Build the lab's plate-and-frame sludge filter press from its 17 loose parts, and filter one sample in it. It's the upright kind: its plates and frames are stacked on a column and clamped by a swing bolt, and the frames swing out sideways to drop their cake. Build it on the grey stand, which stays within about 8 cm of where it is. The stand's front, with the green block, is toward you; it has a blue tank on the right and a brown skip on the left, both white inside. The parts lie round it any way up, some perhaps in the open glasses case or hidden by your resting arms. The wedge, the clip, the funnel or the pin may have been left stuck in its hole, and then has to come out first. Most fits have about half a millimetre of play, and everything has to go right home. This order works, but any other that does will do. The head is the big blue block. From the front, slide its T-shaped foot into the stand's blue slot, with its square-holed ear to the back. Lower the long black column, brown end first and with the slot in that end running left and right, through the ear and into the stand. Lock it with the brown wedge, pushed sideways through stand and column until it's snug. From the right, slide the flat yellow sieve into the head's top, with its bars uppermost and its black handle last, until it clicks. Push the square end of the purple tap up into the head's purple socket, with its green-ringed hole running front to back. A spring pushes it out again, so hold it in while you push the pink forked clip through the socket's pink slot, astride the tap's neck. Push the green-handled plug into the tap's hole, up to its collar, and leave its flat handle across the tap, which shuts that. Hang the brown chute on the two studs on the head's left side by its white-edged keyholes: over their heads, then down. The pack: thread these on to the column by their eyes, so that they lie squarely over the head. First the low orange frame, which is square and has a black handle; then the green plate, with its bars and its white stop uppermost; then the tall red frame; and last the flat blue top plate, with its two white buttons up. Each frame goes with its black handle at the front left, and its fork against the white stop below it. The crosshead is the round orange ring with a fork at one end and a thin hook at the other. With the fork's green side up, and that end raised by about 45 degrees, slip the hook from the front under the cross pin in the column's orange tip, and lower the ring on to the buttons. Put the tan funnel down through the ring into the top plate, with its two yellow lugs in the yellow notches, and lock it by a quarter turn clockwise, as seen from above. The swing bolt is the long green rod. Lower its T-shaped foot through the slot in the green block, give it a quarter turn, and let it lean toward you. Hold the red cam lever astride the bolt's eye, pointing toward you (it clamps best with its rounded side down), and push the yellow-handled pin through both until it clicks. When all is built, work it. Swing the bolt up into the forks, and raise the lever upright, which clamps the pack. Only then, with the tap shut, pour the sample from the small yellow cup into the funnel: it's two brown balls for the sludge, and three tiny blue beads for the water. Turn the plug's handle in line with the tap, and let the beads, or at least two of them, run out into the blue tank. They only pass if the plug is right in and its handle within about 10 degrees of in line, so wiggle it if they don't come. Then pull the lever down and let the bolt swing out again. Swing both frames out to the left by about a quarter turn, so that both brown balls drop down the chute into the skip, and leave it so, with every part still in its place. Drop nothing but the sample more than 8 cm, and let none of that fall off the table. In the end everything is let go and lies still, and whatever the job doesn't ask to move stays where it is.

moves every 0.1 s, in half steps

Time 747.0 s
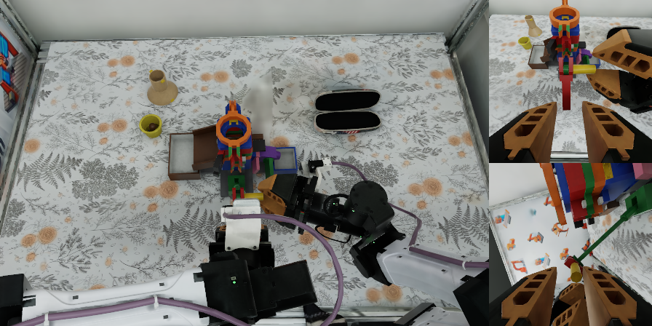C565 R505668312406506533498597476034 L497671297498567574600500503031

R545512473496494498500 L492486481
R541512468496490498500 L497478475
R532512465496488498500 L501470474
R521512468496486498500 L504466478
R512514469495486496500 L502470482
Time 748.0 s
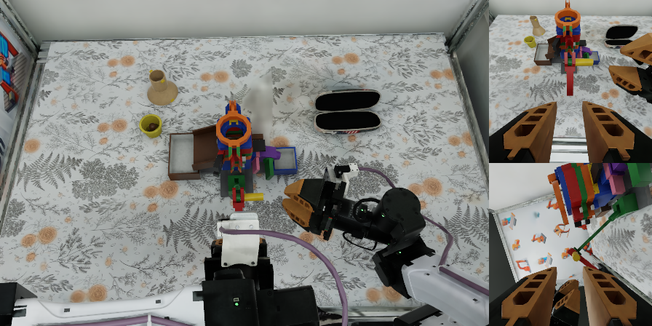C565 R516667310406506534497597475034 L496666289498568573600501503031

R504516478498488497500 L501482492
R500516480498488497500 L502486496
R496516481498490497500 L503490500
R494516482498490497500 L506490501
R494516482498490497500 L506490501
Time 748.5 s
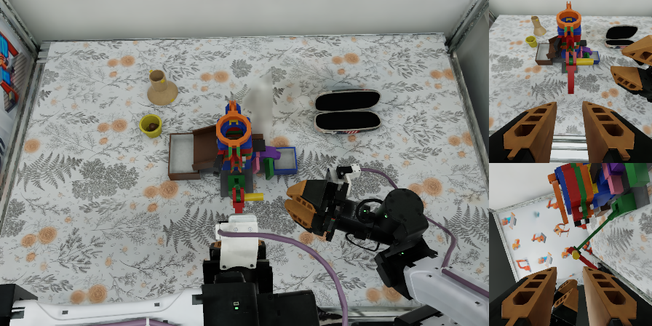C565 R517667309406506534497597475034 L495665288497568573600501503031

R494514482498490497500 L506490501
R496514483498492497500 L506494501
R496510488499494498500
R497506492
L501504502
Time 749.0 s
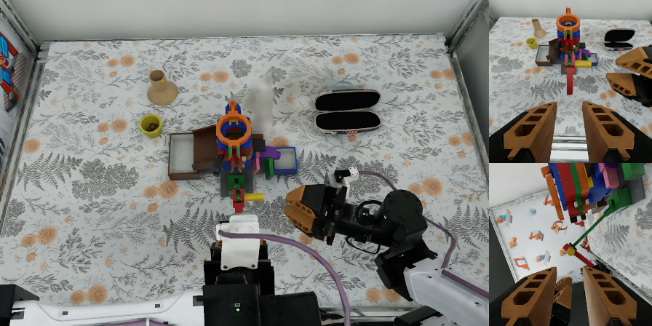C565 R517669307405507530499597474034 L496664289497567574600500503031

hold
hold
hold
R490474510498494497540 L475490510497500500532
R480450517495488493540 L449480522497500500532
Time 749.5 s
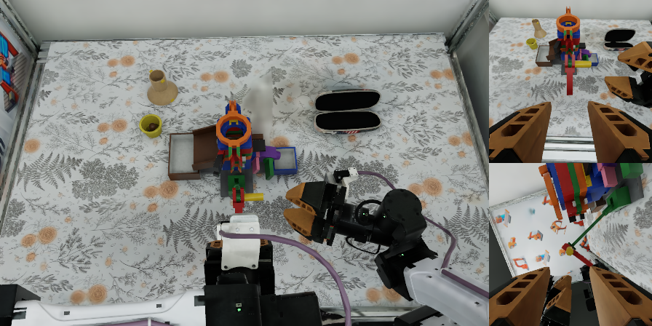C565 R516669307405509529500596472063 L496663289497567574600501503055

R473424524497484492540 L428472530496500501517
R475420520500486493520 L427474535
R480444510495486493510 L442484536494502499500
R482466503491486491500 L457502533493504500500
R482464503491488491500 L468510530493506500500
